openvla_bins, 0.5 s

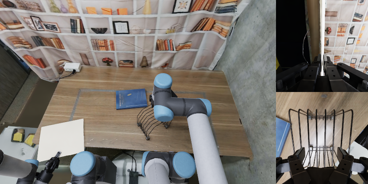R 109 111 865, 0 55 83, 51 71 -47, 66. L -514 406 957, 33 -78 52, -1 -56 -83, 4. Camera 1023, -1 -56 -83

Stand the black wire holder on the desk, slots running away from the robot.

127 134 136 128 128 128 198 128 128 128 128 128 128 0
